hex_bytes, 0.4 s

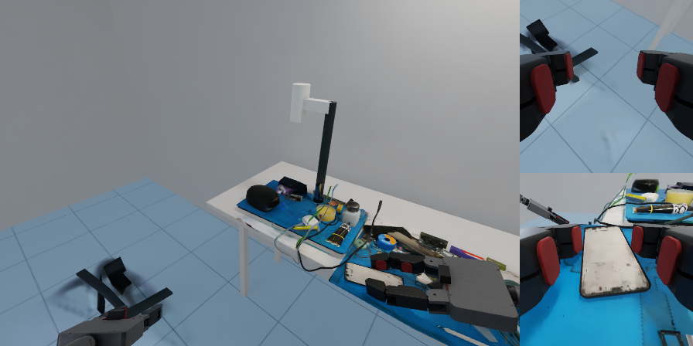R 344 585 521, -84 29 46, 48 1 88, 74. L -417 853 578, -1 66 75, 100 0 1, 106. Base. Camera 612, 1 44 90, 100 -2 0

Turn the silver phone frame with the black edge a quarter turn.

8138058508037FC7F27D3800800800800800800000800800800
